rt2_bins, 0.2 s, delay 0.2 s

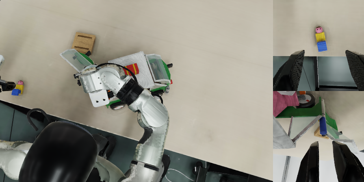R 293 105 162, 41 29 -87, -60 80 -1, 19. L 166 369 124, 35 6 -93, 7 -100 -4, 57. Camera 55 -128 928, 28 11 -95, 36 -93 0

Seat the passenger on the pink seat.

0 128 128 128 128 128 128 198 128 128 121 125 143 135 75
